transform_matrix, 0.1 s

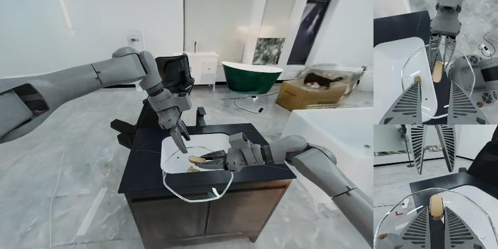R 506 -42 106, 28 84 -46, 95 -32 -2, 35. L 528 29 185, -6 -41 -91, -99 15 0, 70. Base. Camera 48 26 592, 84 0 -54, 0 -100 0
right matrix: 0.160 0.947 0.277 0.506 0.432 -0.320 0.843 -0.042 0.888 -0.015 -0.460 0.106; gripper: 0.035
left matrix: -0.141 -0.988 -0.061 0.528 -0.897 0.154 -0.415 0.029 0.419 -0.004 -0.908 0.185; gripper: 0.070
base: 0.000 0.000 0.000

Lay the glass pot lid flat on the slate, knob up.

right matrix: 0.147 0.952 0.268 0.508 0.439 -0.305 0.845 -0.040 0.886 -0.007 -0.463 0.109; gripper: 0.000
left matrix: -0.139 -0.988 -0.062 0.528 -0.897 0.152 -0.415 0.029 0.420 -0.002 -0.908 0.185
base: 0.000 0.000 0.001
